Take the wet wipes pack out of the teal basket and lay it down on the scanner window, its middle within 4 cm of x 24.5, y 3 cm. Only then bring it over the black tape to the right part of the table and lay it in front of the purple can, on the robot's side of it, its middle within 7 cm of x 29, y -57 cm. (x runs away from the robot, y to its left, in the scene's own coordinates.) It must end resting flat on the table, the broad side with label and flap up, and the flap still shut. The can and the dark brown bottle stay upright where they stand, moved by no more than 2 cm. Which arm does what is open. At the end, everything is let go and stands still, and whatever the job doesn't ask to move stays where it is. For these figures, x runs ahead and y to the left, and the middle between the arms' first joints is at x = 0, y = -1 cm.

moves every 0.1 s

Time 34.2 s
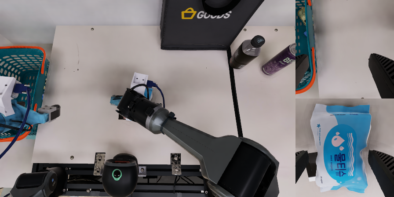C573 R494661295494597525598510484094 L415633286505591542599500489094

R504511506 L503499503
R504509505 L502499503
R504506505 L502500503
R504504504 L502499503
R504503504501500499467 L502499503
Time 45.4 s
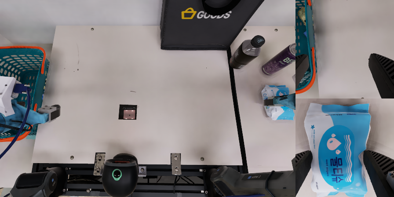C573 R628663297492598519600508501078 L415633286505591542599500489094

R501498506 L502500503
R500498506 L502499503
R500498505 L503499503
R500498505 L502499503
R500498505501500500516 L502499503
R500498505501500500516 L502499503
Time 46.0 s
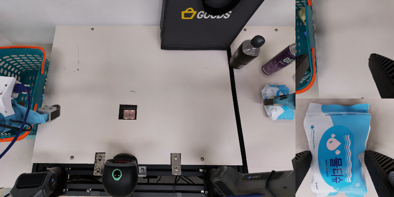C573 R628664298492598519600508500087 L415633286505591542599500489094

R500498505501500500512 L503499503
R499495505 L502499503
R499493505 L502499503
R499493505 L502500503
R499492505 L503499503
R499492505 L502499503
R499492505 L502499503
R499484504502499499500 L502500503
R499475503503499498500 L503499503
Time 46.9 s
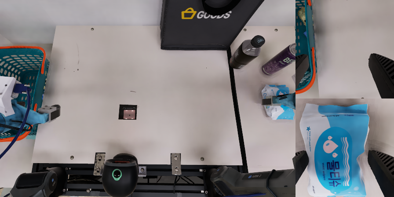C573 R629663298493598520600507500093 L415633286505591542599500489094

R498464500503499498500 L502499503
R497456498504500498500 L502499503
R496453494504500497500 L502499503
R496453490505500496500 L503500503
R494454485506500495500 L503499503
